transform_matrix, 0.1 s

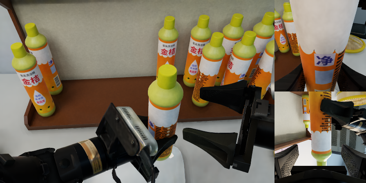R 242 -63 268, 43 89 -17, -90 44 1, 83. L 267 -12 183, 48 -85 -22, -87 -50 0, 43. Camera 22 32 550, 69 0 -72, -1 -100 -1
right matrix: -0.087 -0.897 0.433 0.242 -0.146 0.441 0.885 -0.063 -0.985 0.014 -0.170 0.268; gripper: 0.083
left matrix: 0.114 -0.868 0.483 0.267 -0.190 -0.497 -0.847 -0.012 0.975 0.005 -0.221 0.183; gripper: 0.043

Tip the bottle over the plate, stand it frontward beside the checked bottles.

right matrix: -0.083 -0.901 0.426 0.253 -0.151 0.434 0.888 -0.034 -0.985 0.009 -0.172 0.267; gripper: 0.084
left matrix: 0.115 -0.868 0.483 0.267 -0.190 -0.496 -0.847 -0.012 0.975 0.006 -0.222 0.183; gripper: 0.000
